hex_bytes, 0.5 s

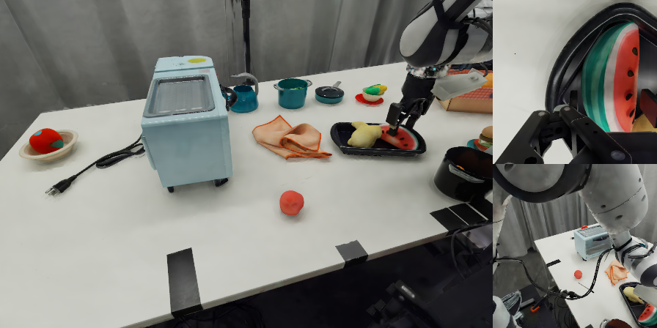R 435 394 613, 0 100 2, -91 1 -42, 66. Camera 442, -3 63 77, 100 4 0

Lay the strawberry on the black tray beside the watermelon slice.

89DB8670A7FA80F7C7000
